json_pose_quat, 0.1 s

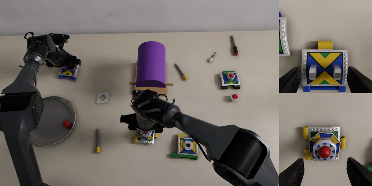R 245 -1 91, 1 0 -100, -11 -99 0, 59. L 526 329 52, 25 -4 -97, -16 -99 0, 64. Camera 10 -1 872, 43 3 -90, 1 -100 -3
{"right": {"position": [0.245, -0.001, 0.091], "rotation": [0.001, 0.998, -0.056, 0.005], "gripper": 0.059}, "left": {"position": [0.526, 0.329, 0.052], "rotation": [0.010, 0.989, -0.079, 0.127], "gripper": 0.064}}

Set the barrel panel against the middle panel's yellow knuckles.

{"right": {"gripper": 0.060}, "left": {"position": [0.528, 0.329, 0.048], "rotation": [0.010, 0.988, -0.081, 0.130]}}
